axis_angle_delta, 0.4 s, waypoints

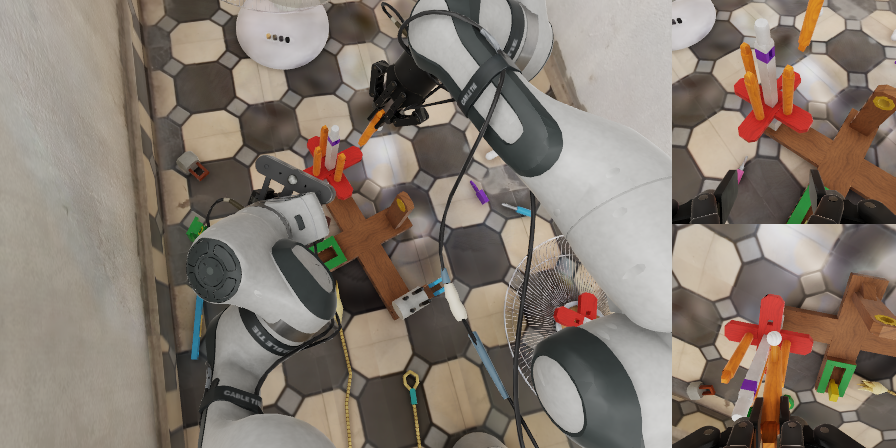R 689 -103 321, -6 37 -93, -89 -45 -12, 17. L 565 62 270, 45 -37 -82, -63 -77 0, 60. Camera 308 115 1003, 27 -14 -95, -21 -97 8

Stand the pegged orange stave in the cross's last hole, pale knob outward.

right position: 2.0 3.0 -6.3; rotation: -0.63 0.27 -0.72 9.2; gripper: 0.0
left position: 0.0 0.1 -0.1; gripper: 6.0
